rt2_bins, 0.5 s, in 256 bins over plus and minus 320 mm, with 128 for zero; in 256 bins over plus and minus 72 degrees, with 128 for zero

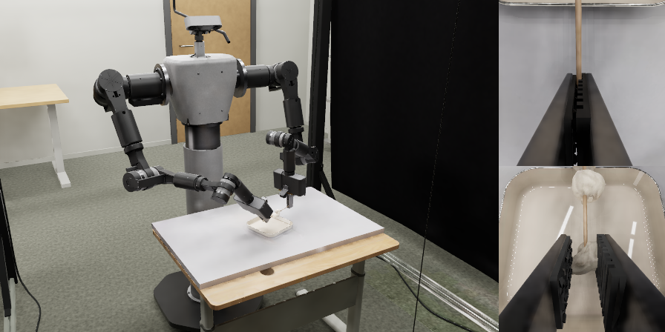R 458 64 55, -18 62 -77, 96 29 0, 15. L 412 210 62, -2 6 -100, -95 -30 0, 1. Camera 1909 -781 885, -83 44 -34, 47 88 0

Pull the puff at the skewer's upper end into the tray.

0 131 122 127 127 128 128 228 128 128 128 128 128 128 255
